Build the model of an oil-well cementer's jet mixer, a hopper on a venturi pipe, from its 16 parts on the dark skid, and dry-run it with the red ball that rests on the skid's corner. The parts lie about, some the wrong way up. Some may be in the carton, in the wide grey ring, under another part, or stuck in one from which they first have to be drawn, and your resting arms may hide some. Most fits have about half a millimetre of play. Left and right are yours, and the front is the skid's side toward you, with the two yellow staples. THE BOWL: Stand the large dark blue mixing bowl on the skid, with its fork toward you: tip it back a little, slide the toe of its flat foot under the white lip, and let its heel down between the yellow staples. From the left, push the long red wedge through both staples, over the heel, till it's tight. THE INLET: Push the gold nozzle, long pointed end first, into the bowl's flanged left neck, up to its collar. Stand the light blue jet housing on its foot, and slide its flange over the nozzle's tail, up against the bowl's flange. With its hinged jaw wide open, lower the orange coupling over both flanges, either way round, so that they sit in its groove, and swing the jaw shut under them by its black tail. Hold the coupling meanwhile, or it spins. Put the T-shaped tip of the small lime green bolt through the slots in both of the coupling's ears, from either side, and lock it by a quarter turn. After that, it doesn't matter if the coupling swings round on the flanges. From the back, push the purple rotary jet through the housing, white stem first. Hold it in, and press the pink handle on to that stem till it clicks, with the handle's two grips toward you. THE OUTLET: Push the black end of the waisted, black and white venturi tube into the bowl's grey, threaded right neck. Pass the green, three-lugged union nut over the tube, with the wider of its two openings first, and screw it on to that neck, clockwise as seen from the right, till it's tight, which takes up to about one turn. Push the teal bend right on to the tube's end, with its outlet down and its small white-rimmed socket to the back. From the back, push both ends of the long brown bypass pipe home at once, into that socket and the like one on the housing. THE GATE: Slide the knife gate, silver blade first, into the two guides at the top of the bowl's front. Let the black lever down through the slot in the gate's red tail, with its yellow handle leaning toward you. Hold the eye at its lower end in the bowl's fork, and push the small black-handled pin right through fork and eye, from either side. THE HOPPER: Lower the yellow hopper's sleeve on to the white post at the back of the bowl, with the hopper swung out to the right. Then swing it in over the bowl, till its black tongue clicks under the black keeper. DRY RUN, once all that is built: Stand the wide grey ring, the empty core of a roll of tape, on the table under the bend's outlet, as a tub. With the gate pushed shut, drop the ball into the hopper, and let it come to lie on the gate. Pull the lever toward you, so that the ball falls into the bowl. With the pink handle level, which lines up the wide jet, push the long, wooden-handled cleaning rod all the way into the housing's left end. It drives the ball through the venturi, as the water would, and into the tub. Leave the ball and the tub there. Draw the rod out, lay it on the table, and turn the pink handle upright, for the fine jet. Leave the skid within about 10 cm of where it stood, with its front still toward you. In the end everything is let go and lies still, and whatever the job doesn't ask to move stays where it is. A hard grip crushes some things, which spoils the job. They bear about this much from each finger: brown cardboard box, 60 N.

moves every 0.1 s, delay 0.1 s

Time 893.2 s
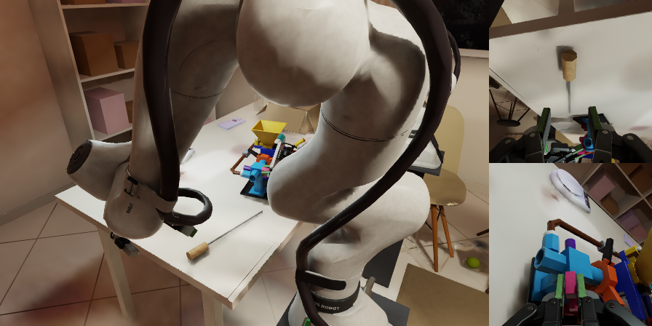C529 R515627477433537564529434569013e607538523 L462630407540582542426502568044e513498333

R505494509471496511490
R505494509471496511490
R505495509472496512490
R505495509472496512490
R505496510472496512490
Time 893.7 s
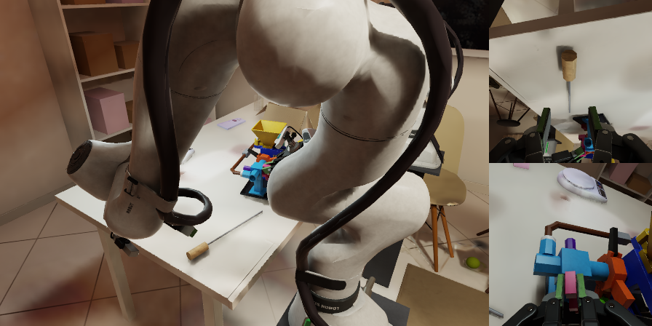C529 R515626478428548550536464586013e608526534 L462630407540582542426502568044e513498333

R505496510472496512490
R504497508480496509490e514475521
R504497507487496506490e511482514
R503497505494497504490
R503498505497497503490
